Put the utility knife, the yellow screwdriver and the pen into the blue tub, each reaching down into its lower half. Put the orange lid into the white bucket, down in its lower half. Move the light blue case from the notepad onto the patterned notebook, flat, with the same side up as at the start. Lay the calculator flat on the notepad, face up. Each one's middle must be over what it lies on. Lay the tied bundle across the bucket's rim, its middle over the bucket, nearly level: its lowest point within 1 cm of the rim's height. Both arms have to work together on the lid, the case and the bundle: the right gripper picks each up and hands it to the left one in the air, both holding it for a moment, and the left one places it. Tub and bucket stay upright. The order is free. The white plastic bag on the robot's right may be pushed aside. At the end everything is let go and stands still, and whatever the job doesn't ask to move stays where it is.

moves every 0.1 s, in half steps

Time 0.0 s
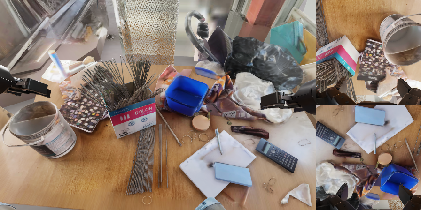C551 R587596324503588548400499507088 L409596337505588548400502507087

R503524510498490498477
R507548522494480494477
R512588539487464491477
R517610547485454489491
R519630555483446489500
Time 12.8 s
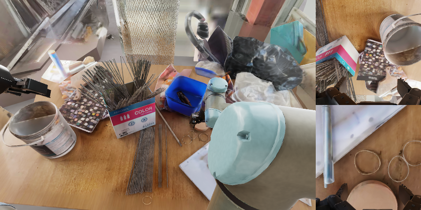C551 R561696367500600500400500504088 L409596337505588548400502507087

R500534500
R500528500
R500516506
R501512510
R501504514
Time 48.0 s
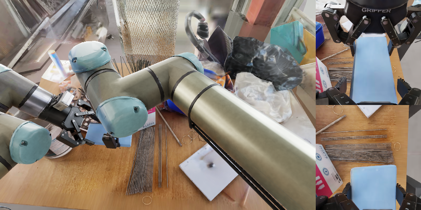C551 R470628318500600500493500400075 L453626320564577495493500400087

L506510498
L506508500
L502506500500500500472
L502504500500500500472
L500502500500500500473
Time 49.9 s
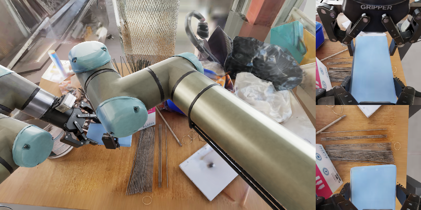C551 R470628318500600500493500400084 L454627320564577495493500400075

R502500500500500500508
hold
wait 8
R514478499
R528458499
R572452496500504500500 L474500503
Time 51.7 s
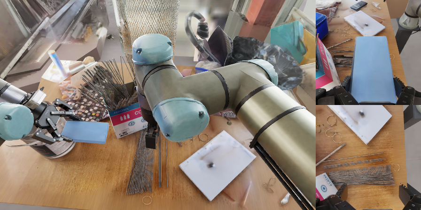C551 R500624317500600500484500401088 L433627322564577495492500400075

R633550511500514500500 L353496522
R633552513500514500500 L353498524
R633554513500514502500 L360498542500506500490
R633554513500514502500 L367498557500512500490
R631556513500514500500 L393500590500524500490
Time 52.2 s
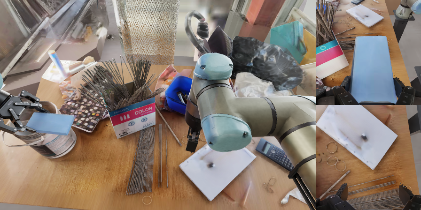C551 R534637320500600500472500404088 L398626332564577492487501401075

R631556513500514500500 L414504611502530502490
R633554513500514500500 L449506633502536502490
R633554513500514500500 L471506640502538502490
R633554513500514500500 L494506645502542500490
R633556513500514500500 L500508644504544502490
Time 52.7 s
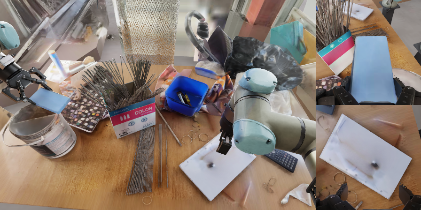C551 R562648322500600500462500407088 L389627360559577477462502408075

R633556513500514500500 L502520642504544502490
R631556513500514500500 L503528640502542502490
R633558511500514500500 L506568614502534500490
R633558511500514500500 L509602588502526500490
R633558513500514500500 L508634544500514500490
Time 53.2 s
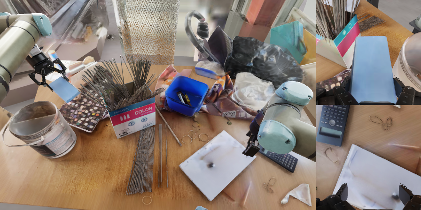C551 R596663325500600500451500413088 L390641389549579463435504424075

R631556513500514500500 L509642522500506500490
R633556513500514500500 L508642500
R633556513500514500500 L508636500
R631562513500514500500 L506606498
R629566513500514500500 L506582500
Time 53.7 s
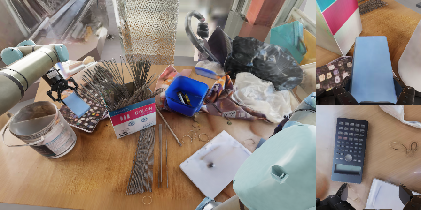C551 R626676328500600500442500419088 L392669390549579462434504425075

R617572512500514502500 L504542500
R607576510500512502500 L502518500
R579566508500510500500
R558554505500508500500
R528528503
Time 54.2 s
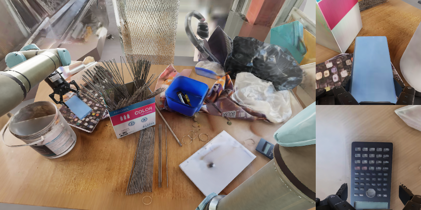C551 R646690330500600500435500424088 L392673391549579462434504425075

R512514501
hold
hold
L500526500
L500552500
L500562500
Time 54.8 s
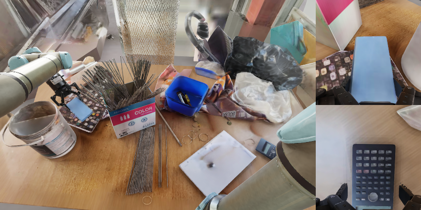C551 R646691330500600500434500424088 L392679390549579462434504425075

L500554500
L500540500
L500532500
L500524500
L500522498
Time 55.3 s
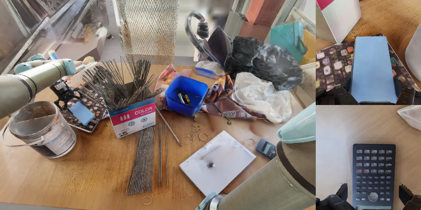C551 R646691330500600500435500424088 L392687391549579462434504425075

L500518498
L500514500
L500512500
L500512500
L500508500500500500514
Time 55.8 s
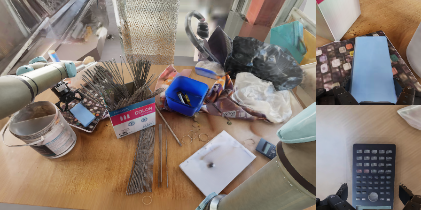C551 R646691330500600500435500424088 L392689390549579462434504425075

L500504500500500500512
L500502500500500500512
L500500500500500500507
hold
hold
R496506502 L496472502
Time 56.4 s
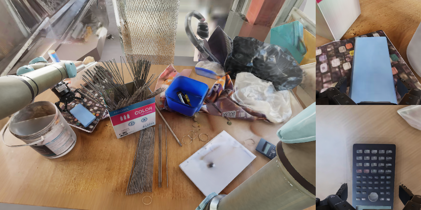C551 R646691330500600500435500424088 L392689390549579462434504425087

R492514504 L494444504
R492522502500502500500 L490396507
R492522500 L488370507
R496522498 L492348502
R496520500 L496344498
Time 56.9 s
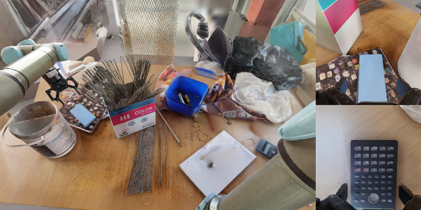C551 R645695331500600501434500425088 L391664391549578462434504425087

R498520498 L498342496
R498518498 L496342496
R500516498 L492352468500486500500
R500512498 L491362442498472500500
R500510498 L487406399496450500500
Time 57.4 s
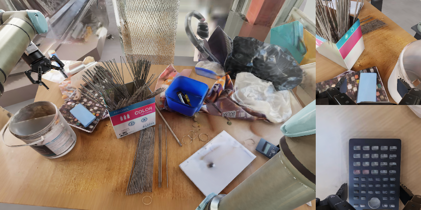C551 R645699331500600501434500425088 L390631384553578467443503418087

R498510498 L484442379496438498500
R500508498500500500472 L481478367496432498500
R500504498500500500472 L483484375496436498500
R500502498500500500473 L487494401496450500500
R498502498498500500477 L488494423498462500500
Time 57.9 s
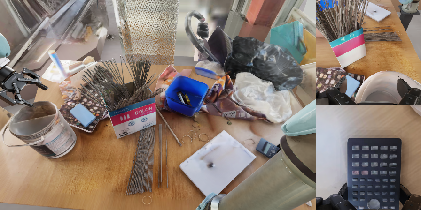C551 R645700331500600501434501425084 L387626358563577492487500401087

R498502498498500500477 L492496462498480500500
R498502498498500500477 L495496484500492500500
hold
hold
hold
R498474498
